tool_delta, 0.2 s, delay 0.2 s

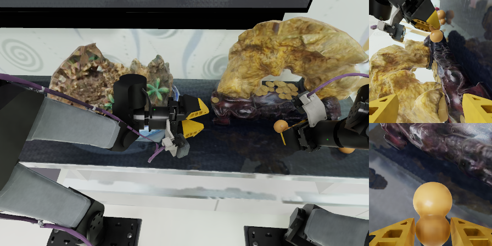R 267 456 324, -39 72 57, 86 6 51, 29. L 32 406 333, 98 18 10, -17 98 -5, 53. Camera 546, -2 78 62, 100 3 0

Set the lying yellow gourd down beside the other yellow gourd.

R457558495476494519495 L498498499499499500501
